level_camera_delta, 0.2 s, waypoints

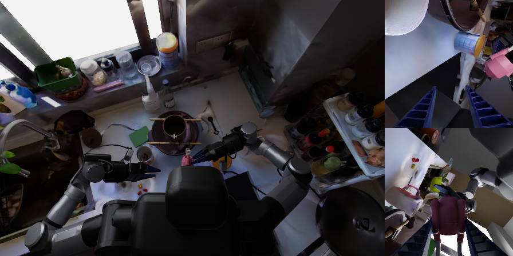R 16 1049 222, -89 16 -44, 10 -86 -51, 49. L -149 1093 176, 81 58 12, 53 -79 31, 49. Camera 1263, 1 94 34, 100 -2 0

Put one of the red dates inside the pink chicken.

R500500500500500500473 L482518482482482512492
